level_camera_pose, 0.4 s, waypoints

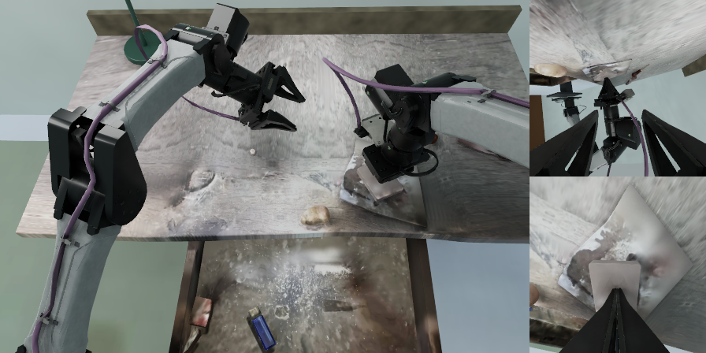R 204 635 369, -3 100 9, 92 -1 39, 0. L 30 534 449, 83 55 -13, 29 -22 93, 56. Camera 672, -4 86 50, 100 5 0
R551659342497600509592499539000 L507633362583555487529478593056

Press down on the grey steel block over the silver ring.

R551648342493598518592500539080 L507633362583555487529479593056
